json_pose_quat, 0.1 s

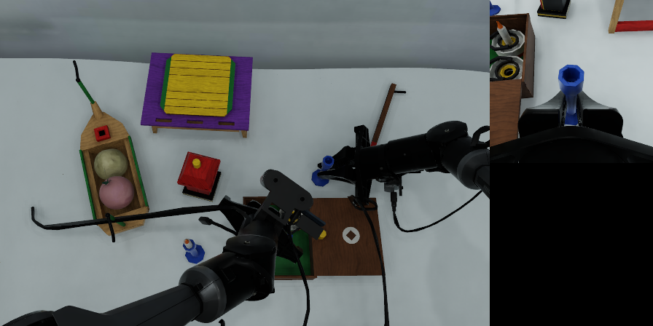R 443 -120 44, 3 76 -64, 100 -5 0, 11. L 339 -5 94, 51 -9 -86, 49 84 21, 20. Camera 163 18 791, 36 2 -93, 6 -100 0
{"right": {"position": [0.443, -0.120, 0.044], "rotation": [0.292, -0.656, -0.626, -0.305], "gripper": 0.011}, "left": {"position": [0.339, -0.005, 0.094], "rotation": [0.267, 0.277, 0.923, 0.034], "gripper": 0.020}}

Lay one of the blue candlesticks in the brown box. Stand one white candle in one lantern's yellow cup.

{"right": {"position": [0.441, -0.119, 0.044], "rotation": [0.292, -0.657, -0.625, -0.304], "gripper": 0.000}, "left": {"position": [0.329, -0.004, 0.096], "rotation": [0.263, 0.375, 0.885, 0.083]}}
